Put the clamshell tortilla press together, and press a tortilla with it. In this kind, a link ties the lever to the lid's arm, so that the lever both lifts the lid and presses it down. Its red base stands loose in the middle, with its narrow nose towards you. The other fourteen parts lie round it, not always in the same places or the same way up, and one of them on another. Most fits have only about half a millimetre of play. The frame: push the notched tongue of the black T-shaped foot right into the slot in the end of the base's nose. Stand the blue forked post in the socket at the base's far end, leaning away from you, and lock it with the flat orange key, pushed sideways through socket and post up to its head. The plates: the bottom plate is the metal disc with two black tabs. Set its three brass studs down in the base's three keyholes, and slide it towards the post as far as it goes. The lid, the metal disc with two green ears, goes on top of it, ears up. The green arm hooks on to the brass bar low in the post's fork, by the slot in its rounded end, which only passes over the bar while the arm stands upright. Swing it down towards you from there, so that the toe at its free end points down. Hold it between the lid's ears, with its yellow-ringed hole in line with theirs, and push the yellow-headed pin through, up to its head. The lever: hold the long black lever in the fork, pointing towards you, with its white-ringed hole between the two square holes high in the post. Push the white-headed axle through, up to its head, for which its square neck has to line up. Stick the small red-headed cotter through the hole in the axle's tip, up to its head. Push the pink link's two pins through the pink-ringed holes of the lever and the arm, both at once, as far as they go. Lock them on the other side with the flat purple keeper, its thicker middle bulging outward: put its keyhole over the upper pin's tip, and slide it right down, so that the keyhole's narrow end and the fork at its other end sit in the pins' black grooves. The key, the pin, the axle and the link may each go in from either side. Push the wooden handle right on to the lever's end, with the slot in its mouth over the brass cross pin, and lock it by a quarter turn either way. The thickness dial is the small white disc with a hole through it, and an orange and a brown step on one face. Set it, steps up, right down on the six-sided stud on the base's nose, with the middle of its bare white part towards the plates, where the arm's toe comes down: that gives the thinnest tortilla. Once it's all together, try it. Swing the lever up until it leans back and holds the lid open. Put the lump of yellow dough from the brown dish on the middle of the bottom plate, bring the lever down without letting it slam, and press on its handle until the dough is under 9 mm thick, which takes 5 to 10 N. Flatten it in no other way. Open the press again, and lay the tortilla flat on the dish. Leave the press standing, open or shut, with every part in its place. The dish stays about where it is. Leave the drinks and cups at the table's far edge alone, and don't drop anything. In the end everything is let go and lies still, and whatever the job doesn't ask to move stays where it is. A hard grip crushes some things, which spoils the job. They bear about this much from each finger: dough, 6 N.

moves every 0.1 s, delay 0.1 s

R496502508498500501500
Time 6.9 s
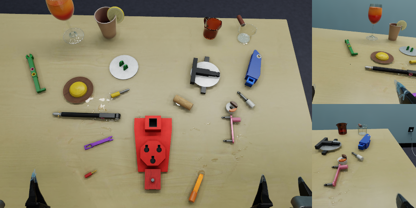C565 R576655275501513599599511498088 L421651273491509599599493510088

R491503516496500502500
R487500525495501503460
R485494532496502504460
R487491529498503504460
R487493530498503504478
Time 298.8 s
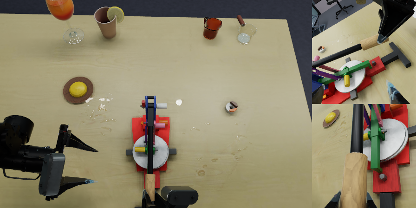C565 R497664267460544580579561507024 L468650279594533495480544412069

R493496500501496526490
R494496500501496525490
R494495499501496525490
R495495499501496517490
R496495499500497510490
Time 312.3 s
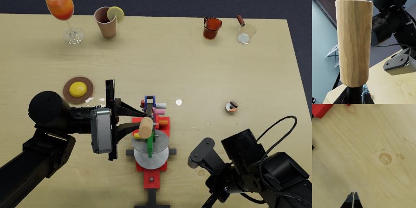C565 R535669272463593501565525572000 L501623299600497500502555416014

R488489526503482517500 L499488528476499500490
R486489527505483517500 L499489529476499500490
R485489529507484518500 L499492529475499501490
R484488530507485518500 L499494530475499501490
R483488531509486518500 L499497530475499501490
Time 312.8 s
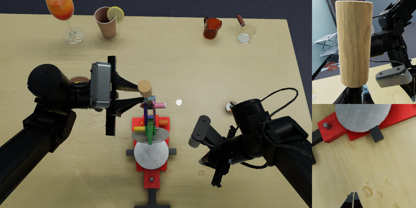C565 R530665286443582495539533586000 L501618311600496501502523403014

R482488531510486519500 L499498531476499500490
R481487532511487519500 L499501530476499500490
R481487533512488519500 L499502529477499500490
R481486534513490518500 L499504526479499501490
R481487533514491518500 L499505524481499501490
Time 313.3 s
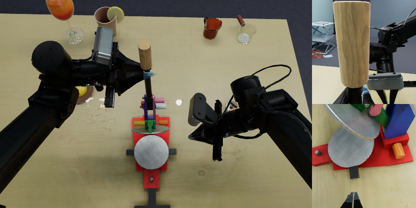C565 R523662302425566494515526595000 L500617324600496502502489401014

R486490521510494513500 L499505515488499500490
R487490518509495511500 L498505512490499500490
R487489519509495511500 L499504511491500500490
R487490520510495512500 L499505512491500501490
R490492512507496509500 L499504508493500501490
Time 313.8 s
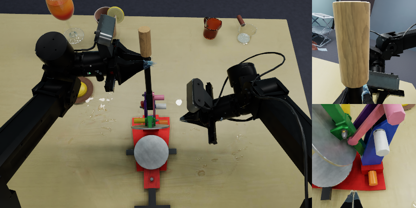C565 R518659312416555497505514599000 L500619331600496504503471404014

R492492510506497508500 L499503504496500501490
R492491510506497508500 L499502502
R492492510505497507500 L499502501
R493493509504497507500 L498502501
R493493507504497507500 L498501501
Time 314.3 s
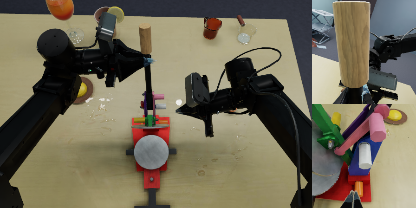C565 R515658318413549498501506600000 L500619332600497505503467406014

R494493507504498506500
R494493507505498506500
R494493506504498506500
R495494503502498505500
R496494500501498504500
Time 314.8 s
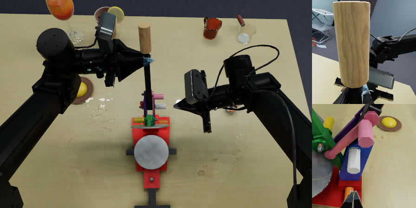C565 R514658321411545499500501600000 L500619333600497505503466406014

R497495499500498504500
R497495499500498504500
R497495499500499503500
R498496499
R499497499
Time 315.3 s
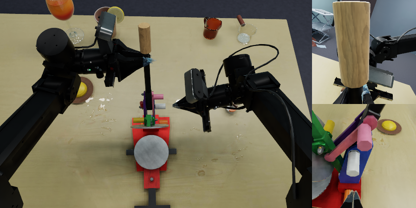C565 R513657321410543498499501600000 L500619332600497505503467406014

R499498499
R499498499
hold
hold
hold
hold
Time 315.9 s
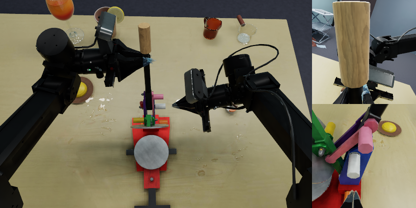C565 R513656321409542498498500600000 L500619332600497504503467406014

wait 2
R499500500
R497500500
R494500500500499500500
R493499500
R492499500
R493500500
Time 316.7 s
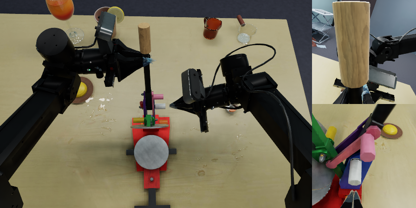C565 R511656320409542497497500600000 L500619332600497504503467406014

R495501501
R496501501500500500500
R496501500
R496501500
R496501500
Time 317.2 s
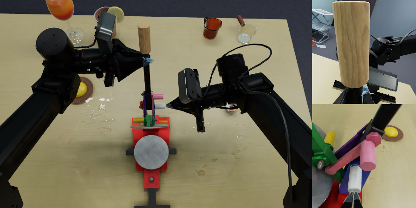C565 R509655320409541497497500600000 L499619332600497504503467406014

R497501500
R497501500
R497501499
R497501499
R497501500
R497501500
